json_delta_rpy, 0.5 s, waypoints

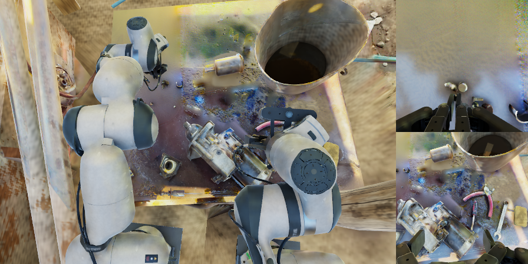R 343 -151 388, 44 1 -90, 1 -100 0, 89. L 713 298 31, 1 0 -100, 0 -100 0, 8. Camera 94 3 1139, 32 6 -95, 11 -99 -3

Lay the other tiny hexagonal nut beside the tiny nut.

{"left": {"position": {"x": -90.4, "y": -42.7, "z": 18.7}, "rotation": {"roll": 0.1, "pitch": 0.8, "yaw": -4.7}, "grip": 0.00}}
